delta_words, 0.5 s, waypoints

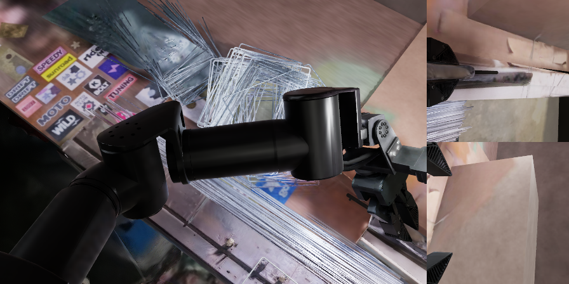R 532 660 64, 37 28 88, 92 0 -39, 103. L 348 813 274, 51 77 -39, -60 0 -80, 22. Camera 882, 0 87 49, 100 -1 0

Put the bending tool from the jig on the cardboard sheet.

L down 3 near 1 tipaway 0 open 20
